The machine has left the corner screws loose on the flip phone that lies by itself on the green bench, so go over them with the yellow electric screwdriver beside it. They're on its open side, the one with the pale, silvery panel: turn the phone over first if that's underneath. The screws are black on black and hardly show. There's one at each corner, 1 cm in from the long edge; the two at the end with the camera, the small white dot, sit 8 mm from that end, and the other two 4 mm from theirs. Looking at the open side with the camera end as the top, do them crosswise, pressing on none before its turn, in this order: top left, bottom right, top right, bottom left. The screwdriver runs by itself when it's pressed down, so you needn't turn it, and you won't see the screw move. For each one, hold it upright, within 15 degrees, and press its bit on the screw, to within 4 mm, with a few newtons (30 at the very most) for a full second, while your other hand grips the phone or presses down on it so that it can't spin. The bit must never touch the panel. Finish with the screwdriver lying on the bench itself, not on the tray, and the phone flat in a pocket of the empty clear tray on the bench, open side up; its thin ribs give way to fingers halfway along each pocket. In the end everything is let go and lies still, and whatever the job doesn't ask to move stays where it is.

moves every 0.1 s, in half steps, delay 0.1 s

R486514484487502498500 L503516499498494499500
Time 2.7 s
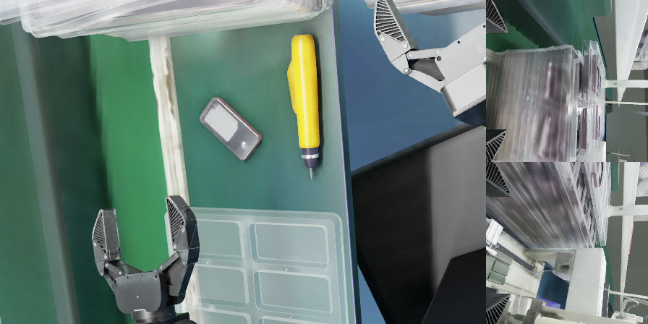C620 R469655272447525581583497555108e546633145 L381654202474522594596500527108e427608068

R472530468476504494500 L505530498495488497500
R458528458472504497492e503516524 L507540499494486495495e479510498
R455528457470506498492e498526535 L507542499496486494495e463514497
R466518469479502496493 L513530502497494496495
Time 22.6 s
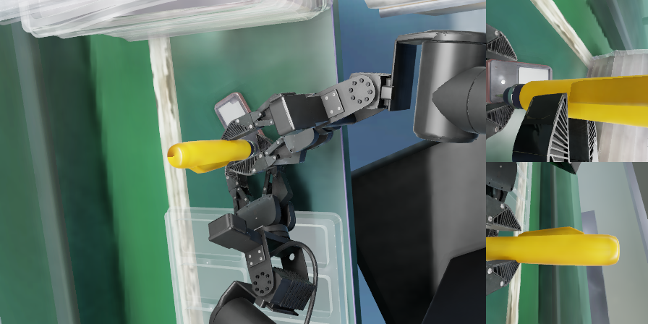C620 R392694204410513458459514590037e523643223 L390719205455550574585500552054e389640094

hold
hold
R502504501
R504510500
R506518501
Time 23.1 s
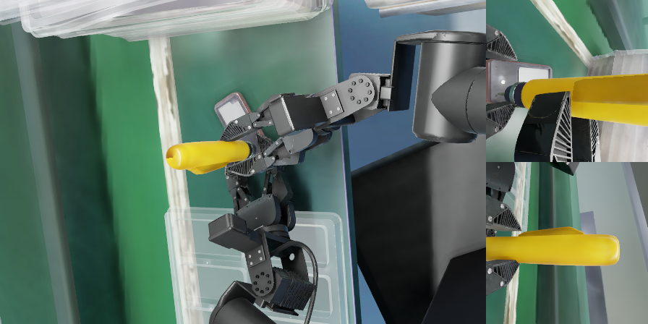C620 R392694204410512457459514590037e523643223 L390719205455550574585500552054e389640094

R507520499
R505514498
R505510498
R504510500
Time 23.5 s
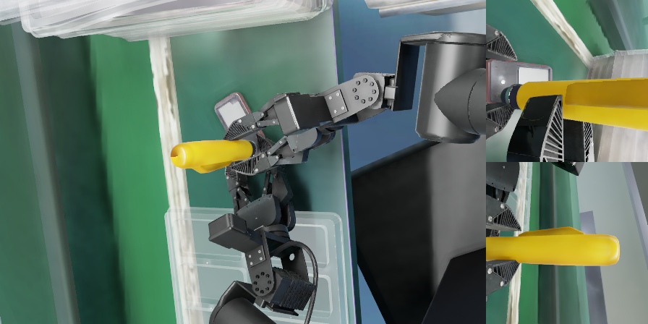C620 R393695204410512458459514590037e522644222 L390719205455550574585500552054e389640094

R504510500
R503510499
R503510499
R504510500
R504508500
R503508499
R503508499
R503506499
R503506499
R503506499
R503506499
R503506499
R503506499
R503506499
R503506499
R503506499
R500490500
R500474500
R476470517504506502490
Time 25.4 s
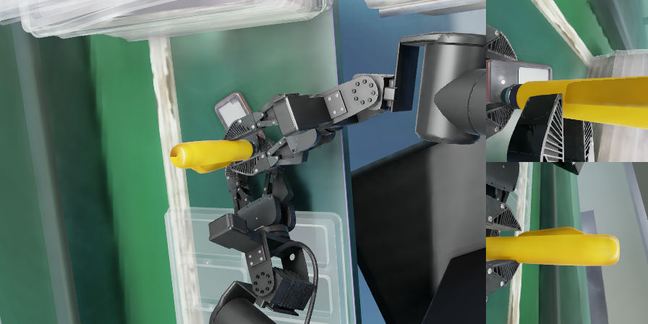C620 R393695204410513458460514590037e522644222 L391719205455550574585500552054e389640094

R449472534505512507490 L496502498
R454474528505510507490 L497504496
R453476530505512507490 L497504496
R446478535507514508490 L499504497
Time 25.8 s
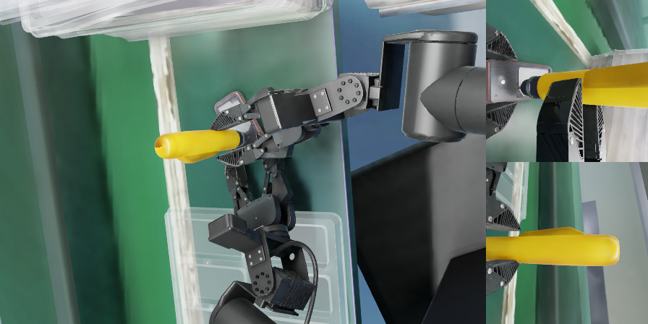C620 R387694209408515464466511593037e520644223 L390718205455550574585500552054e389640094

R441474537507514508490 L499504497
R457476527505510507490 L499504497
R464480522504506506490
R467482521504506506490
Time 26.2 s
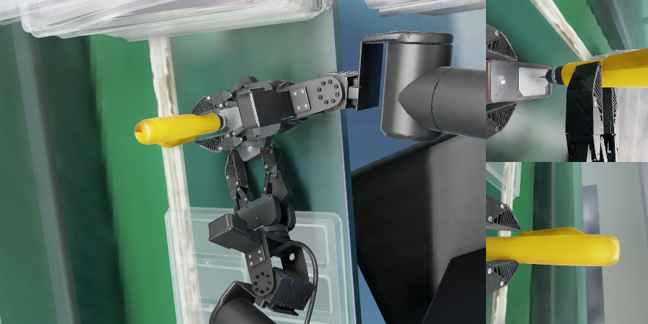C620 R379694214405515472473506596037e515645222 L390719205455550574585500552054e389640094

R467478521504508506490
R473478518504506506490
R477480513502504505490
R479480514501504507490e486504493
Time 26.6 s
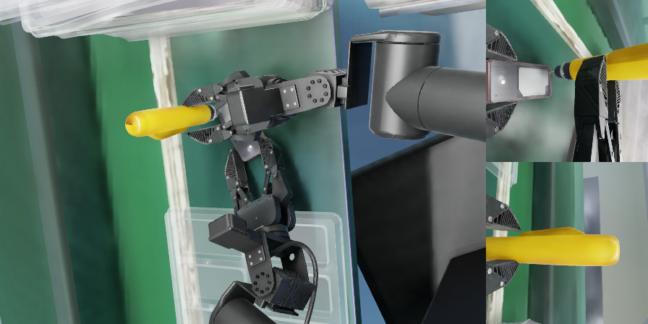C620 R375695217404515476477504597037e511646221 L390719205455550574585500552054e389640094

R481478511501504507490
R489486503
R497492501
R499492502
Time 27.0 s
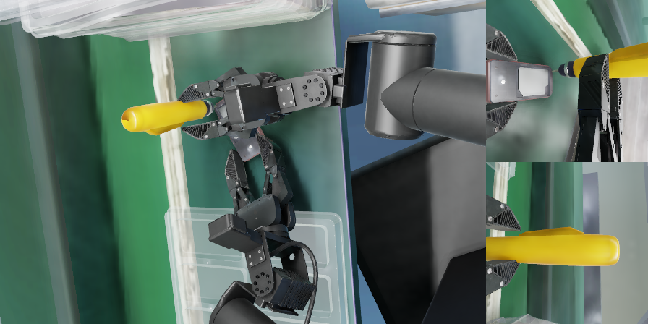C620 R373695219403514478479503598037e509646220 L390719205455550574585500552054e389640094

R496486500
R496486500
R496486500
R494486499
R494486499
R496486500
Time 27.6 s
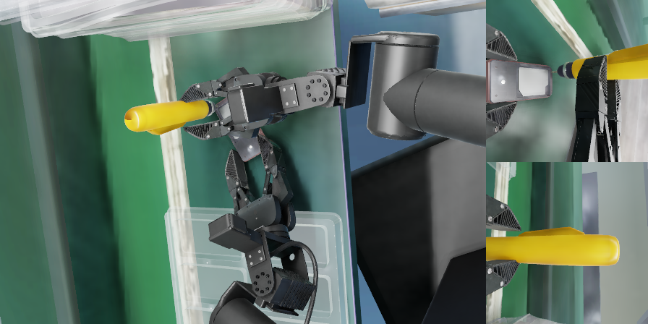C620 R374695218403513478479503598037e509647219 L390719205455550574585500552054e389640094

R496490503
R497492501
R497494501
R497496501
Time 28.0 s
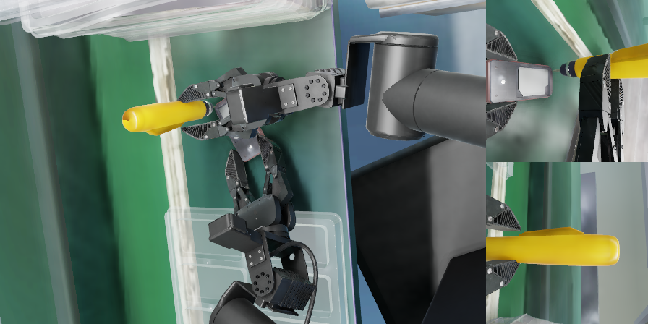C620 R373694219403512479479503598037e509647219 L390719205455550574585500552054e389640094

hold
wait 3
R503506499
R504512497
R505514498
